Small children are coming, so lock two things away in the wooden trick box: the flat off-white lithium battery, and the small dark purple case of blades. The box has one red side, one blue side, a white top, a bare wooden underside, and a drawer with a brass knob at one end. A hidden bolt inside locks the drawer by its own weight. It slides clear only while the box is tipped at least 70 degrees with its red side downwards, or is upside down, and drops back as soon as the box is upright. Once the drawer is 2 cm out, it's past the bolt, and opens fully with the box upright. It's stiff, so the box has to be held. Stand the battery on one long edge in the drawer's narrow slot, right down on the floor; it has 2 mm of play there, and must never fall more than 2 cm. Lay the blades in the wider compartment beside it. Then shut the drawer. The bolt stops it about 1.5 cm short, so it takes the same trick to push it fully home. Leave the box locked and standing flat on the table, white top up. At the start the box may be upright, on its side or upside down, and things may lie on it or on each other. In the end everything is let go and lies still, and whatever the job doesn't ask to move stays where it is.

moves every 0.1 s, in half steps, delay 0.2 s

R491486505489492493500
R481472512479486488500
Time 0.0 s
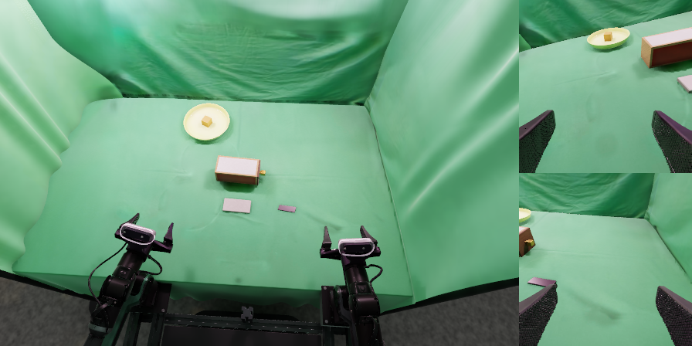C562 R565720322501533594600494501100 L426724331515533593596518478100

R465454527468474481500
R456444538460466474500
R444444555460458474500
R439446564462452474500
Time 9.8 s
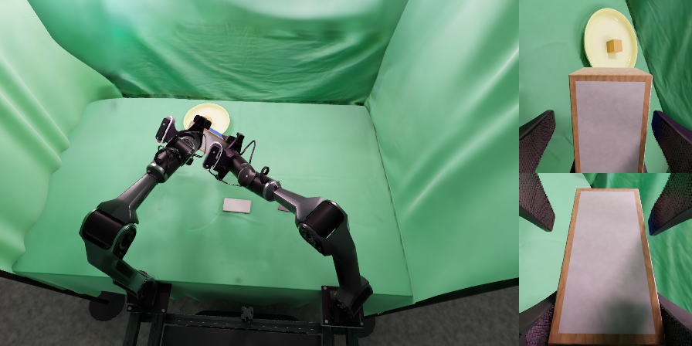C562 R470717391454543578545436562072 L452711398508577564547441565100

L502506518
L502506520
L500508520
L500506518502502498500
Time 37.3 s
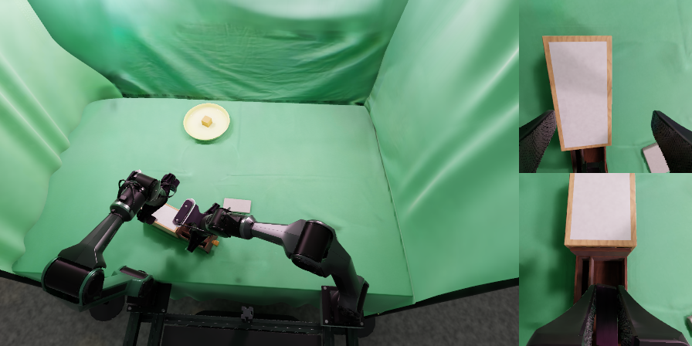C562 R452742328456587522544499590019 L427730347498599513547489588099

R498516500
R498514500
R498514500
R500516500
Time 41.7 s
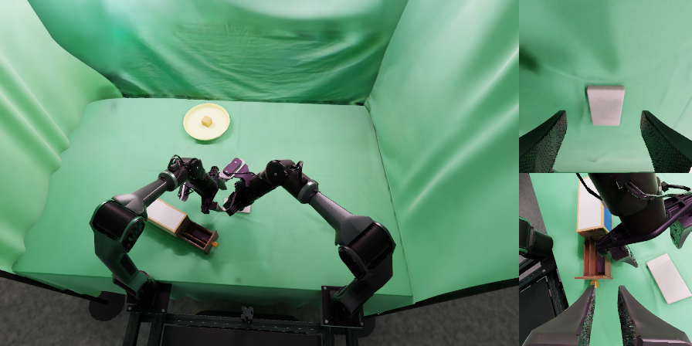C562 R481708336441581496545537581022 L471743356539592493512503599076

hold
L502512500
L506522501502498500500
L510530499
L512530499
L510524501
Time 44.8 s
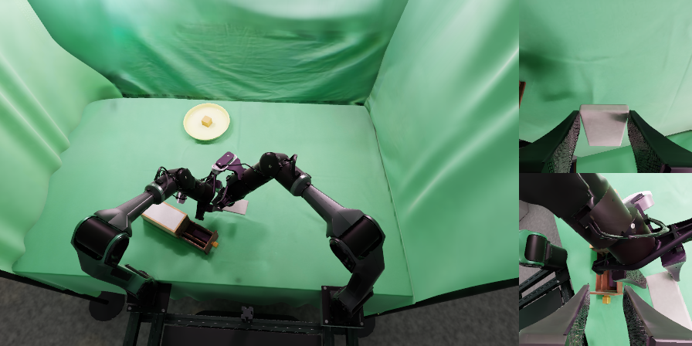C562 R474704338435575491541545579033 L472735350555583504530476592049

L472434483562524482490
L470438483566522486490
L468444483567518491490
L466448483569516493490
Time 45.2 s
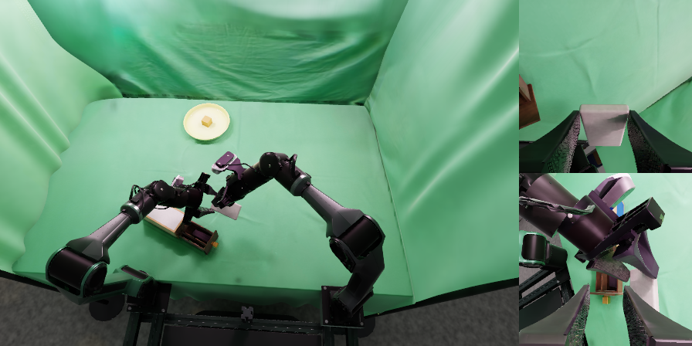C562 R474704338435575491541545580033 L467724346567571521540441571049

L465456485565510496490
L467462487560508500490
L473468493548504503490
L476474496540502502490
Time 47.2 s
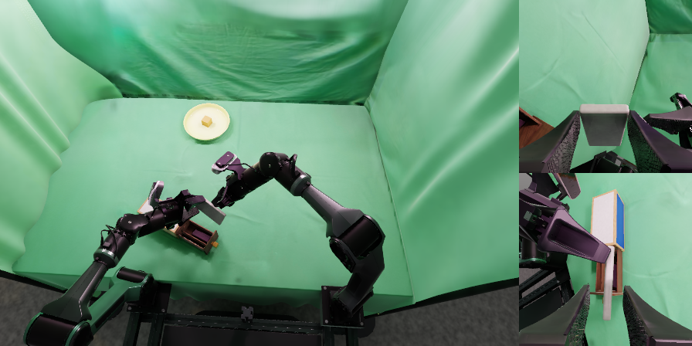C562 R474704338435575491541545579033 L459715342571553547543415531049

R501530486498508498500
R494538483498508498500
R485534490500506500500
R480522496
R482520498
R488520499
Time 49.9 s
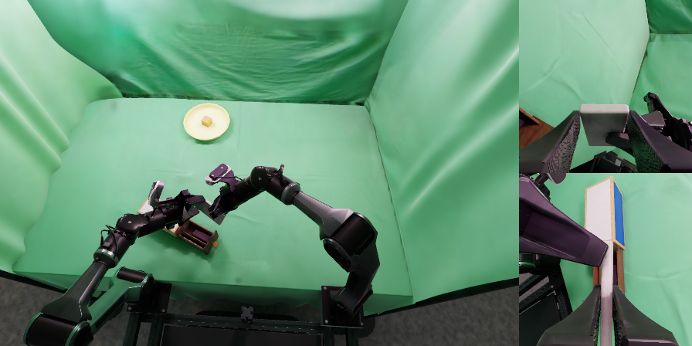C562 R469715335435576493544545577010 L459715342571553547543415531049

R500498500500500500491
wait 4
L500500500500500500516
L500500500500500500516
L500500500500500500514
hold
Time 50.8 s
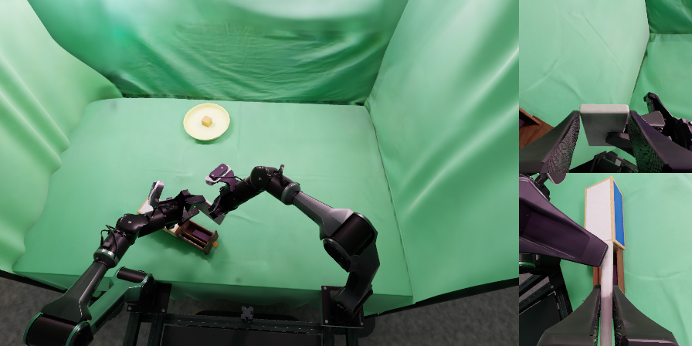C562 R469715335435576493545545577010 L459715342571553547543415531062

hold
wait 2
L483488490
L466478479
L455482467491502505500
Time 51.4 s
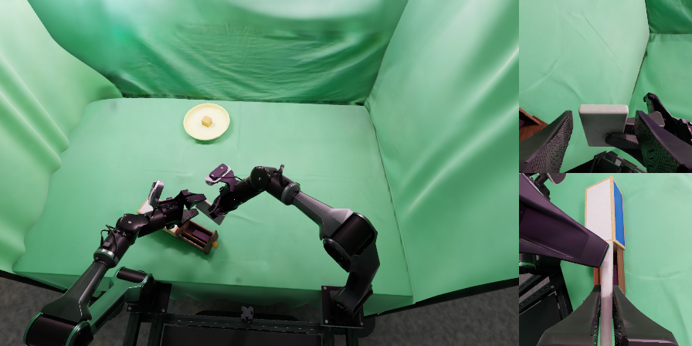C562 R469715335435576493545546577010 L457714342570552549542415531063

L454496457481506510500
R492508483505496490491 L459526464462504518500
R483516466510492479491 L463550472449502525500
R471524447519488468491 L462564482443496533500
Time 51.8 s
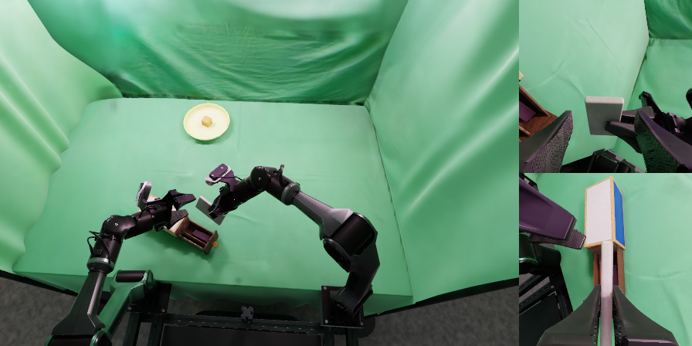C562 R468715333438578493544543579010 L450712337567560543546420539063

R463528442528488461491 L453572489440490536500
R459522446536492463491 L446570495444486541500
R454512453541496468491 L438568496446482543500
R453510469538500478491 L429560503451478547500
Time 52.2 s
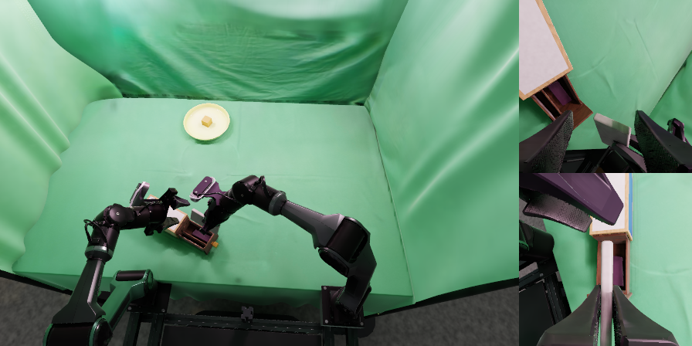C562 R462718323454589502543521588010 L442722336552582525555446563063

R452512481536502485491 L425556509455476550500
R462530496523502492491 L418546518463474555500
R469542509514502497491 L415540524468472557500
R475536512506502501491 L419528528479472554500
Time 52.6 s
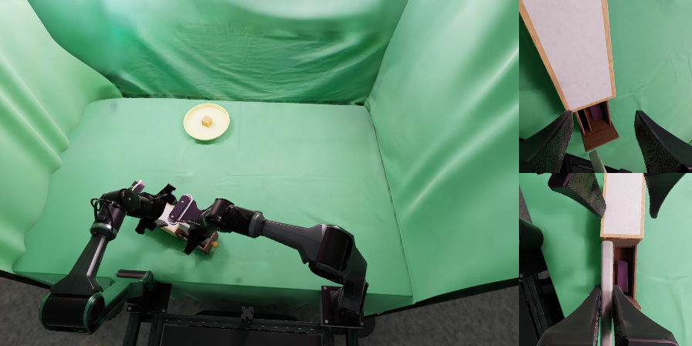C562 R455720318462591516543502590010 L432729339529595511556474578063

R481528510 L423522531485474553500
R489514509 L437514526490480543500
R491506507 L450510523493484535500
R493502507 L464508515493488525500
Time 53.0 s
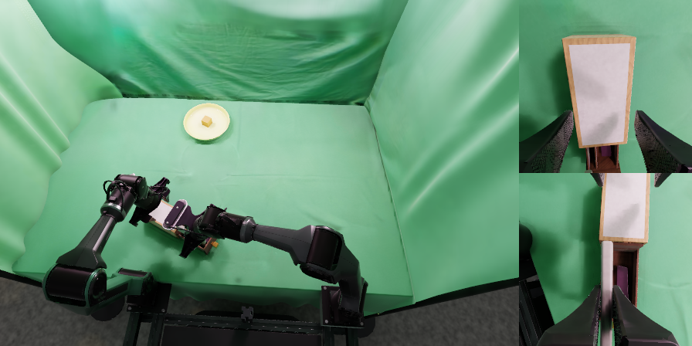C562 R453725319463591518543500590010 L421732344501600506548495587063

R493502507 L475506508496492520500
R493502507 L484506502497496512500
R493502507 L488506499495500508500
R495502506 L492506497495502506500
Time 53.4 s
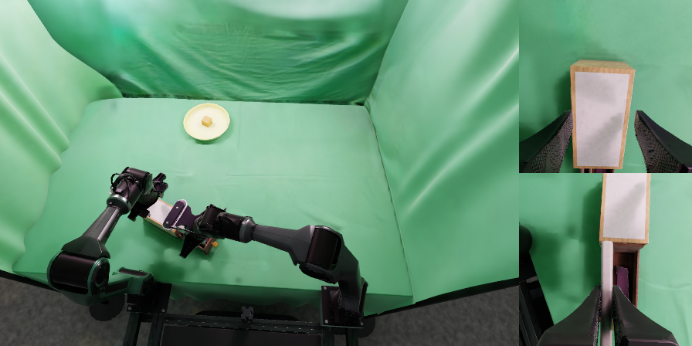C562 R453725319462591518543500590010 L417732347492600505543499590063

R498500504 L492506495495502506500
L492506495495502506500
L492506495495502506500
L492506495495502506500
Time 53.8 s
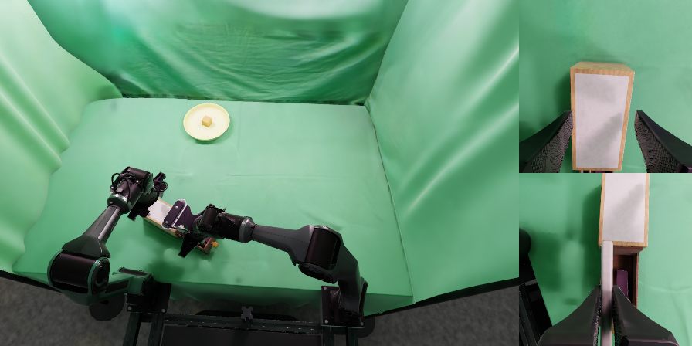C562 R452725319462590519544500590010 L417732347491599504544500590063

L496504496
hold
hold
hold
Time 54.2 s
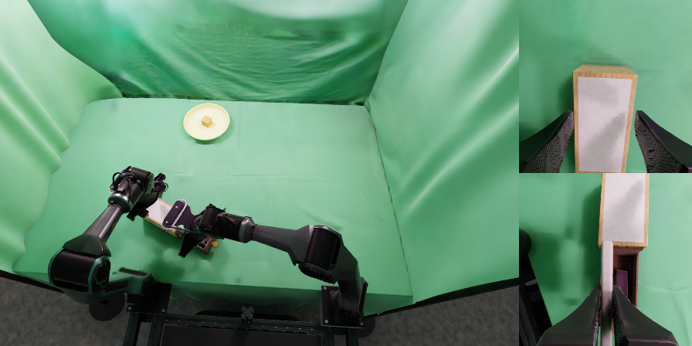C562 R452725319462590519544500590010 L416732347489599503544502590063

hold
R498506498500504498491
R496510496502510496491
R496520498502508498491
R497524494
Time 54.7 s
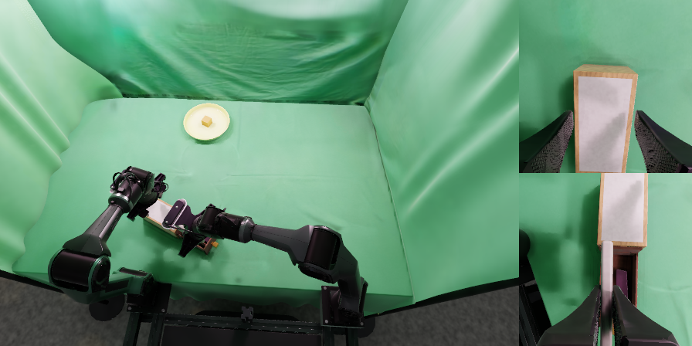C562 R452726320463591520546499589010 L416732347489599503544502590063

R498524496
R503526494
R503524494
R503524494
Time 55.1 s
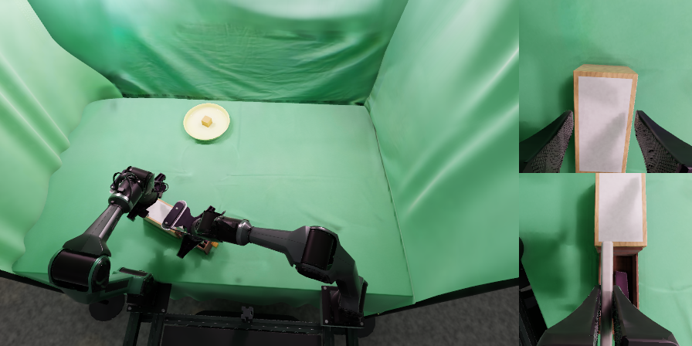C562 R451729320463590522548499588010 L416732347489599503544502590063

R503524494
R503522494
R503516494
R502510496
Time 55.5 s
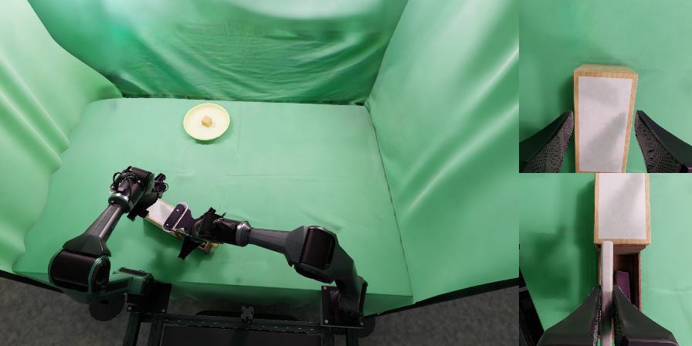C562 R451732320463590522548499588010 L416732347489599503544502590063

R502506496
R503506494
R503506494
R502506496
R502506496
R502504496
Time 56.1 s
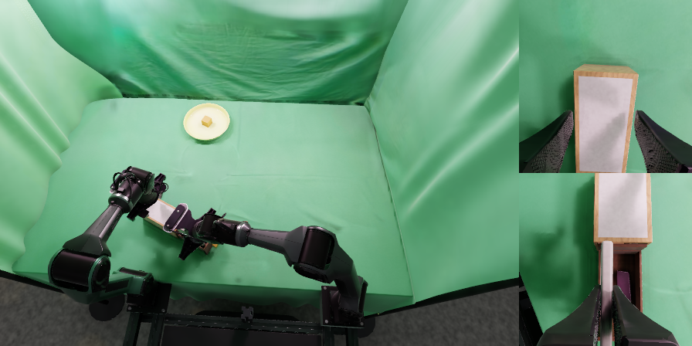C562 R452732320463590522548498588010 L416732347489599503544502590063

R500502496
hold
hold
hold
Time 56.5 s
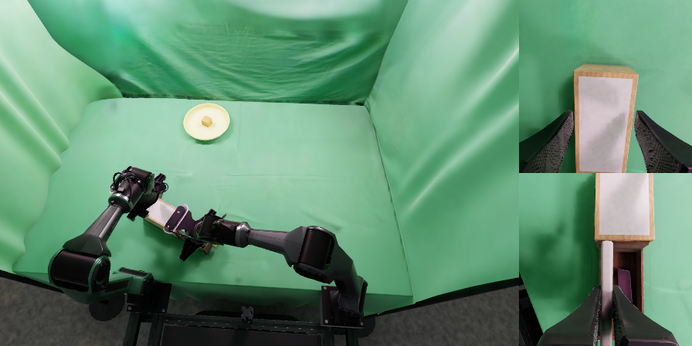C562 R452733319463591521547498588010 L416732347489599503544502590063

hold
R500504500
R500508498
R500514498
R500518498
R500520500
R500516500
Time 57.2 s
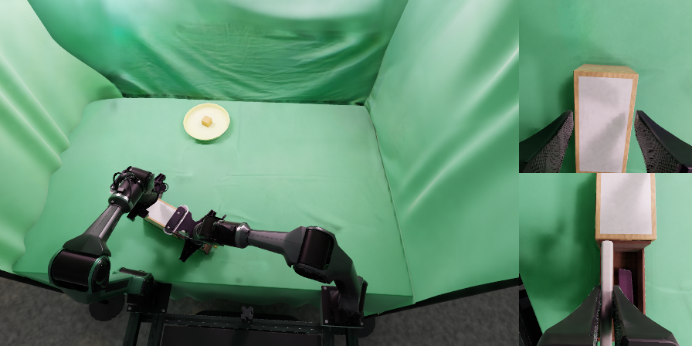C562 R452735319463591521547498588010 L416732347489599503544502590063

R504510498
R509506495
R509506495498500498491
R506504497
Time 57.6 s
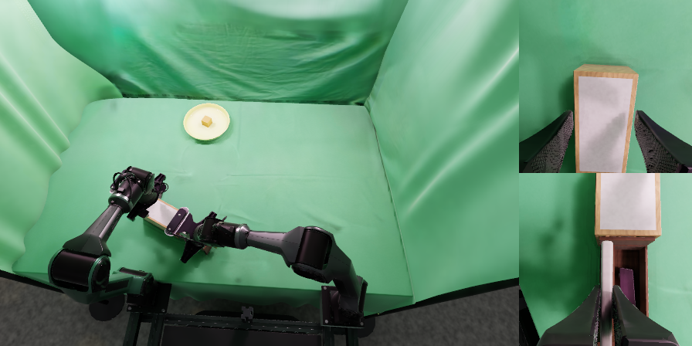C562 R452737319463591521547498588010 L416732347489599503544502590063

R504506498495500491491
R502512498493500487491
R502514498491502485491
R502516500491502487491
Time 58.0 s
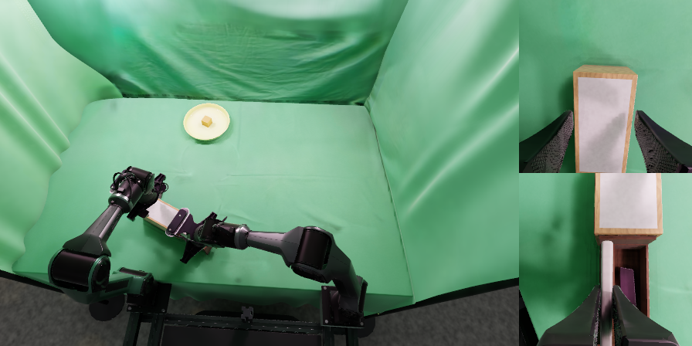C562 R452738319466592521547498588010 L416732347489599503544502590063

R502516500491502489491
R502518500493500491491
R502518500493500491491
R502518498495500493491
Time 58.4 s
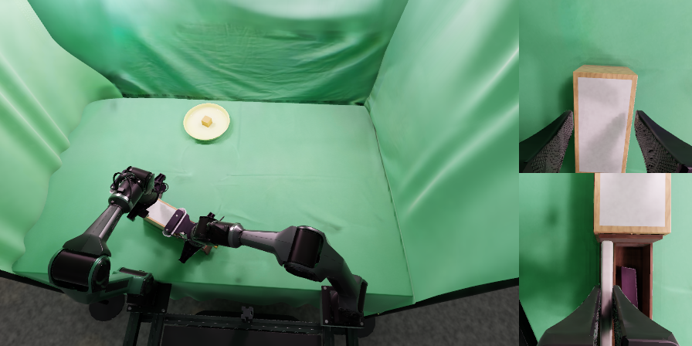C562 R451741319471594518547497588010 L416732347489599503544502590063

R504518498494502495491
R504514498
R504510500
R504508498
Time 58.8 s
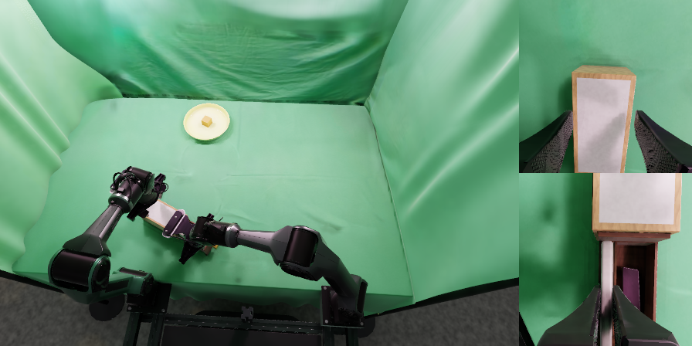C562 R451743319473595517546497589010 L416732347489599503544502590063

R504508500
R504508500
R504508498
R504508498
R500500500500500500491
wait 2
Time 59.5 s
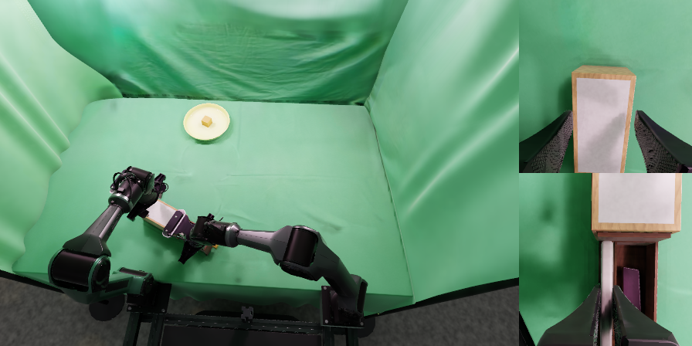C562 R451743319472595517547498588010 L416732347489599503544502590063

hold
R500500500500500500515 L500500502500502498536
R500500500500500500515 L498500502500506498536
R500478498498500500511 L498500502500508498521
R502452498 L500500502500508498500
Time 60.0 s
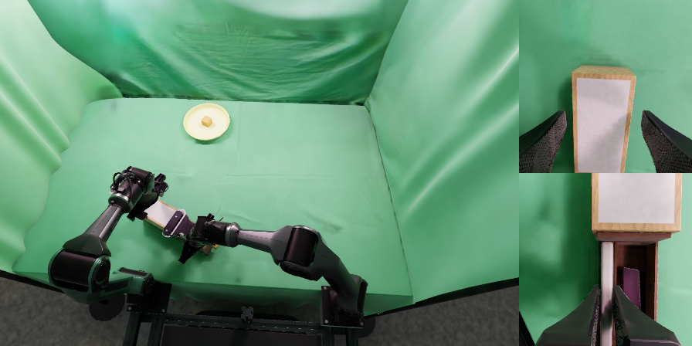C562 R451744319473595517547498588022 L416732347489599503545503589096

R509440487491494507500 L502500504
R519432474483490512500 L502500502
R530446463474486524500
R539466456467484529500
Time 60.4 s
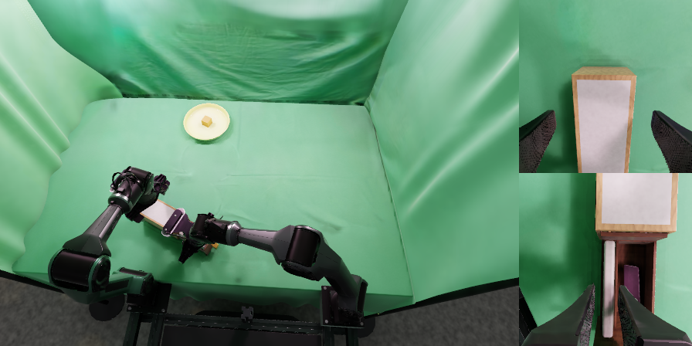C562 R452737317470595512545503589023 L416732346489599502548503588099

R542476466470488537500
R536472477476496544500
R540472498486506543500
R545474510492514541500
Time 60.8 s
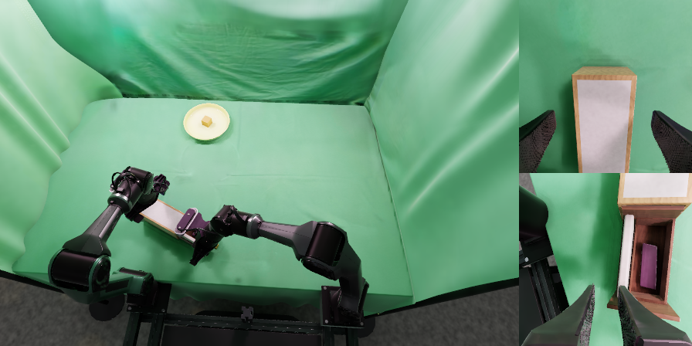C562 R460734311455589492537526589023 L416733346489599502548503588099

R555508513495520528500
R561536512497522514500
R550558507496516504500
R536566504496510500500
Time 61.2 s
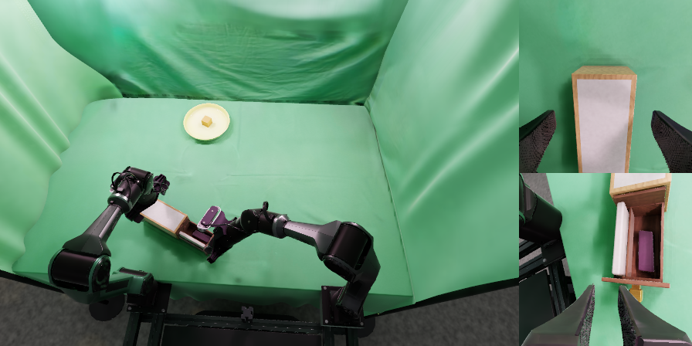C562 R469736311441580492540537584023 L416733346489599502548503588099

R518554504
R510548503
R504530502
R502518502
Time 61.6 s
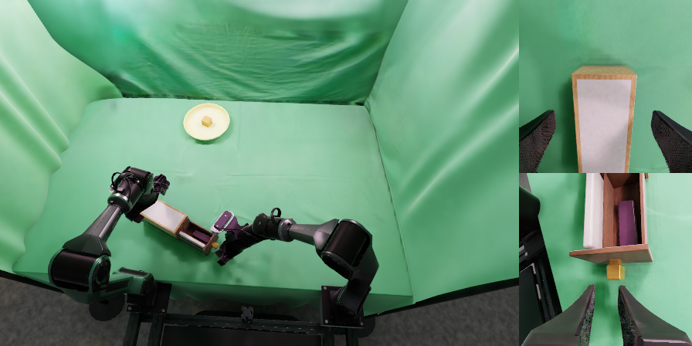C562 R474745312441580494543538581023 L416733346489599502548503588099

R502506502
R502502500
hold
hold
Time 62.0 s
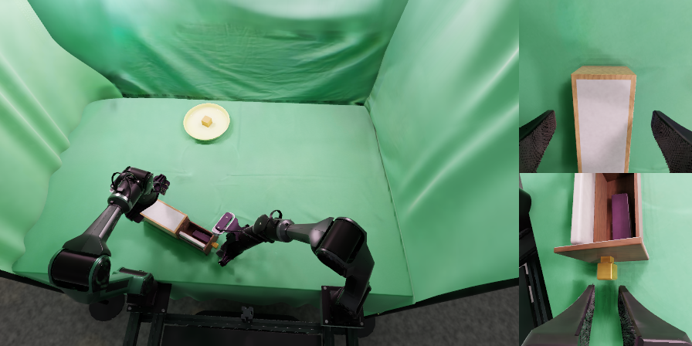C562 R474747312441580494544538582023 L416733346489599502548503588099

hold
R502502498500500500516 L500516502
R500500500500500500516 L498534502
R500500500500500500509 L496548504
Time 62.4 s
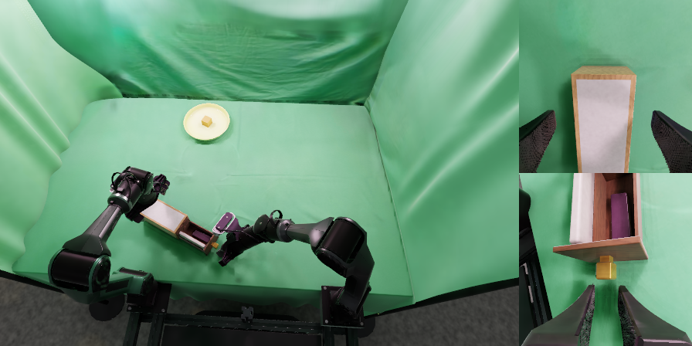C562 R474748312441580494544538582030 L416733346490599502548503588099

L494552503500500502500
L494546503
L494538503
L491526505
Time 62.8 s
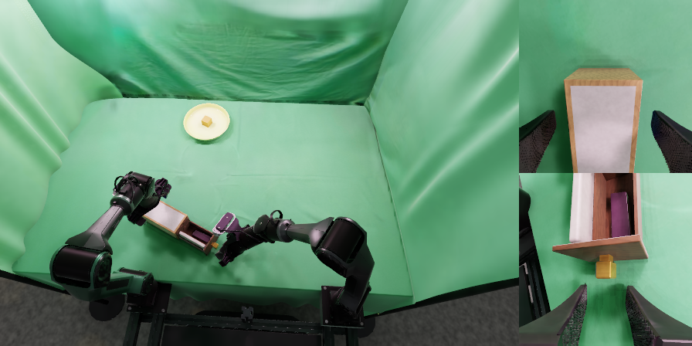C562 R474748312441580494544538582039 L416740346490600503549502587099

L492522503
L492520503500500504500
L492522501
L492522501
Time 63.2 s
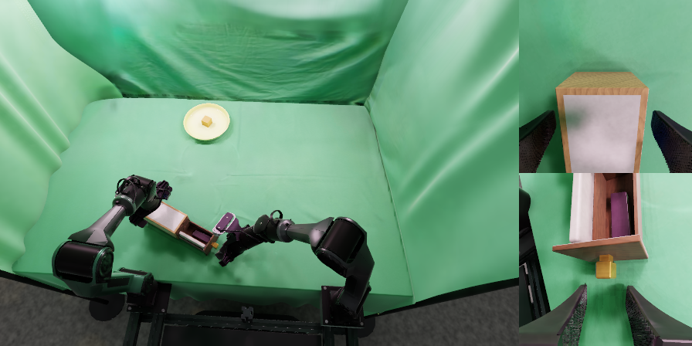C562 R474748312441580494544538582039 L416744347490599503549502587099

L494522501
L494520501
L494514501
L494508501
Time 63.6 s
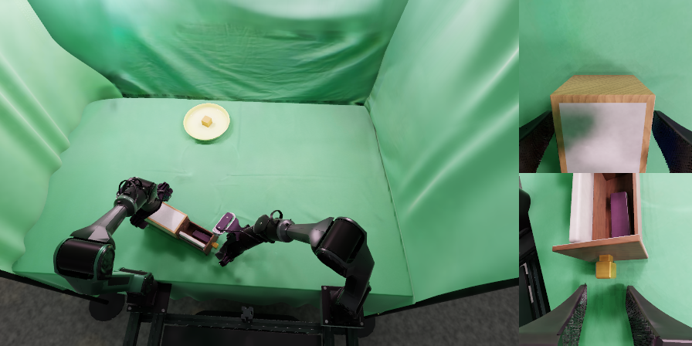C562 R474748312441580494544538581039 L415747347490599504549502587099

L494504501
L494504501
L494504501
L496504500
L496502502
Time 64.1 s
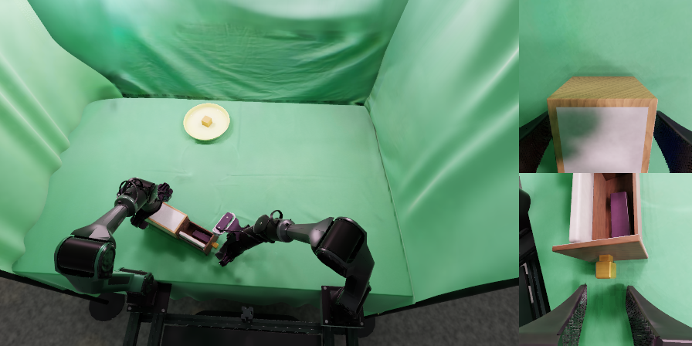C562 R474748312441580494544538581039 L415747347490599503549502587099

hold
hold
hold
hold
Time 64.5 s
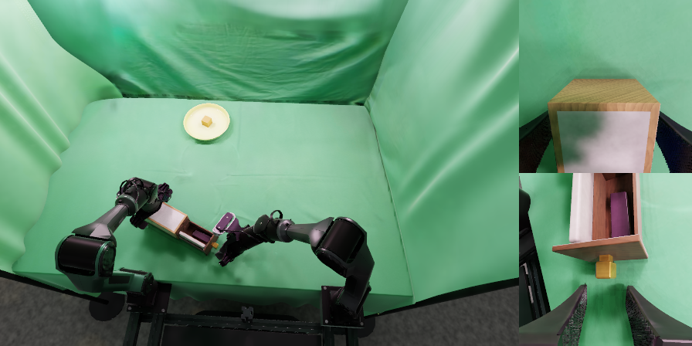C562 R474748312441580494544538581039 L415748347489599503549503587099

L500500500502500502460
L500500500502500502460
L500500500502500500460
L502500498500500500460
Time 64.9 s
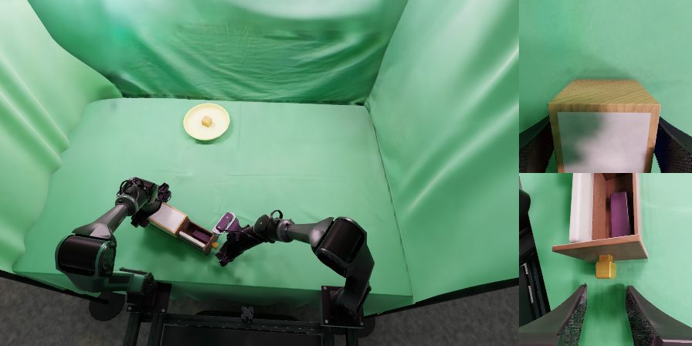C562 R474748312441580494544538581039 L414748347488599503548503588072

L502500500500500500460
L502500500500500500460
R485498509502502502500
R470498517504504504500
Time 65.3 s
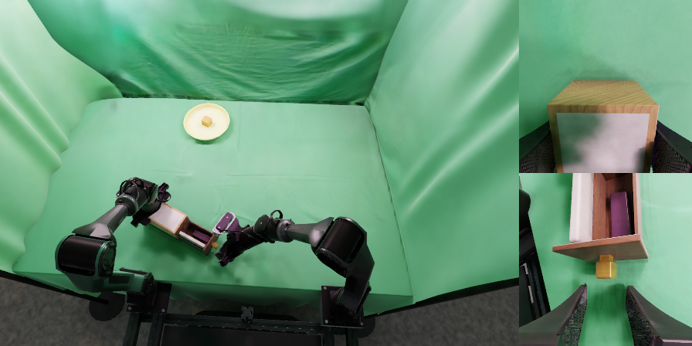C562 R474748312441580495544538581039 L414748347488599503548503588072

R451496527
R436496534
R430494533
R433496532
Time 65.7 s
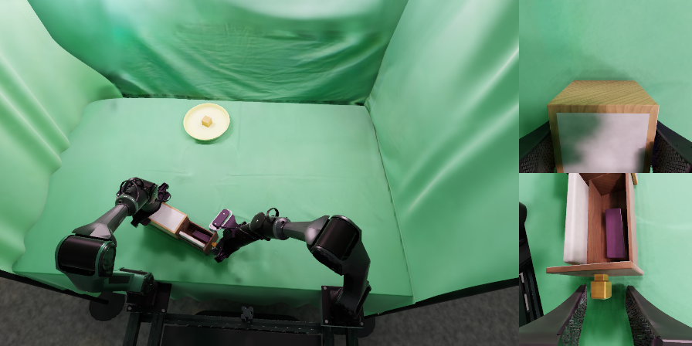C562 R467748318439579497545537581039 L414748347488599504548503588072

R450494523 L502500496
R454492520 L502502496
R458490518 L504500496
R456490518 L504500496
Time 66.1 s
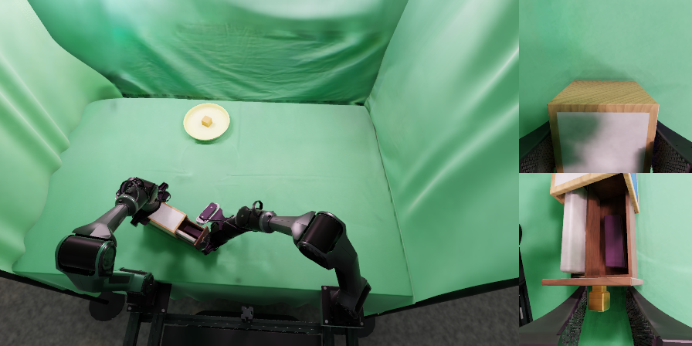C562 R459748322440580496545537581039 L414748347487599504548503587072

R462490514
R471490509
R475490508
R477490508
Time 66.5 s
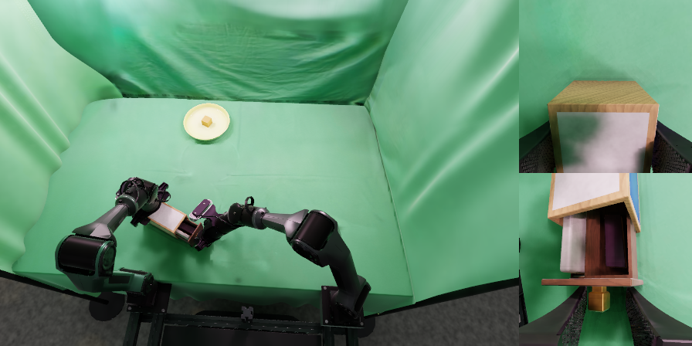C562 R455748324440580496545537581039 L414748347487599504548503587072

R475490508
R475490508
R475490508
R477492506
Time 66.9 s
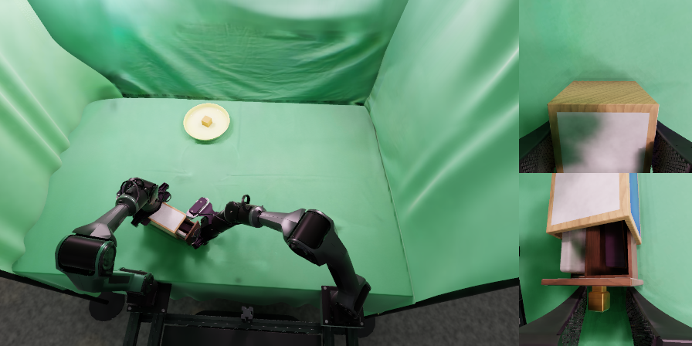C562 R452748326440580496545537581039 L414748347488599504548503588072

R483492504
R488492501
R490492499
R490492499
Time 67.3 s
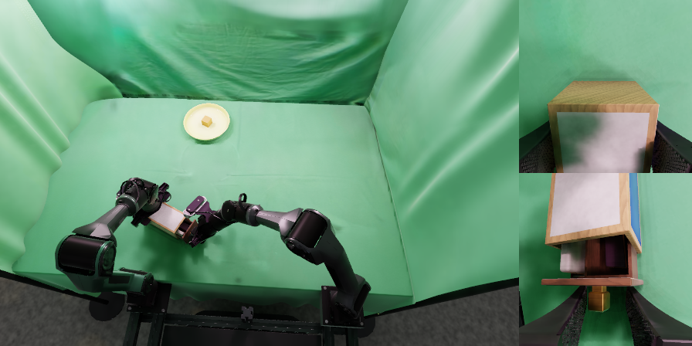C562 R451748326440580496545537581039 L414748347488599504548503588072

R490492499
R492492499
R494492499
R494492499
R496494500
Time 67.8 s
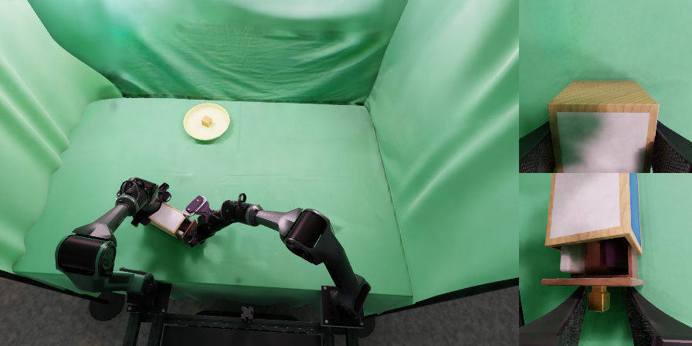C562 R451748326440580496545538581039 L414748347488599504549503587072

R498496500
R498496502
hold
hold
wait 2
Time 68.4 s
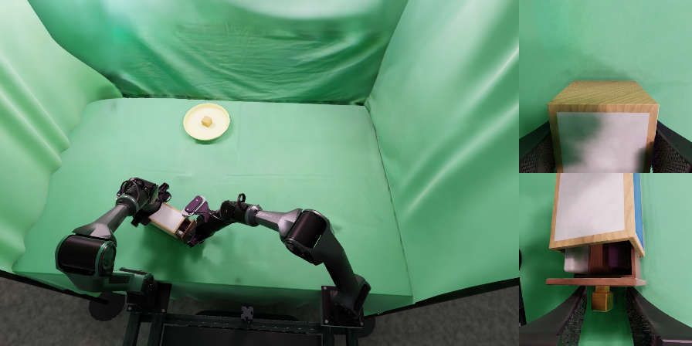C562 R450748326440580496545538581039 L414748347488599504549503587072

R521500490
R542500480
R562484486506500503500 L498482502
R573474497510498505500 L498466502
R567442533519498508500 L502444516510500499490
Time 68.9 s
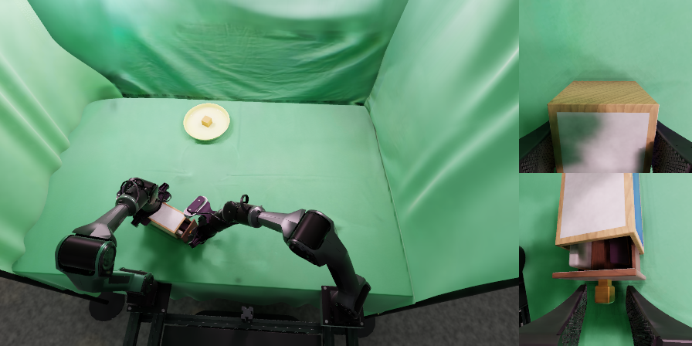C562 R453745324438579498544537581039 L415748347488599504548503588072

R562418566525500510500 L505430531518502498490
R560402580531502511500 L512430559537502492490
R567400579533500507500 L520434580551502489490
R568410567532498503500 L527448589560502484490
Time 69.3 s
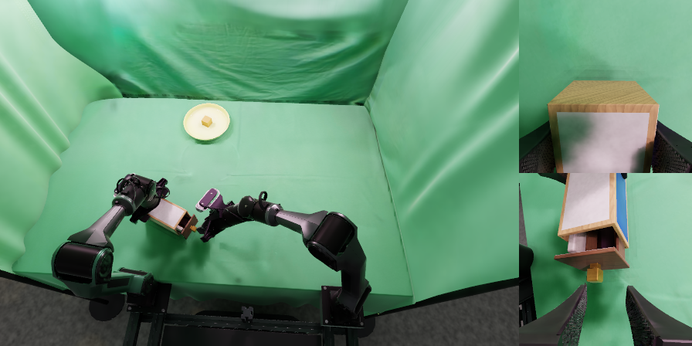C562 R463728335431571512544528585039 L416738351491599513547493588072

R567420557528498501500 L533456598568502481490
R556438542522496500500 L535466590569500475490
R547454529518496498500 L539470578569498473490
R535476515512496497500 L538460568569498469490
